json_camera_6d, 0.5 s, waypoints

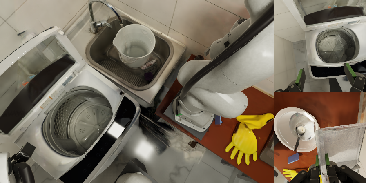R 476 -101 980, 11 52 85, 61 -71 36, 14. L -353 201 495, -41 -2 91, 61 -75 25, 88. Camera 1052, 0 -28 -96
{"right": {"position": [0.476, -0.101, 0.980], "rotation": [-0.787, -0.477, 0.392, 0.607, -0.711, 0.355], "gripper": 0.014}, "left": {"position": [-0.353, 0.201, 0.495], "rotation": [-0.678, -0.663, -0.319, 0.613, -0.749, 0.252], "gripper": 0.088}}

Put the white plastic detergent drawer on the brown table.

{"right": {"position": [0.561, -0.031, 1.001], "rotation": [-0.795, -0.535, 0.285, 0.604, -0.738, 0.301], "gripper": 0.000}, "left": {"position": [-0.353, 0.201, 0.495], "rotation": [-0.678, -0.663, -0.319, 0.613, -0.749, 0.252], "gripper": 0.088}}
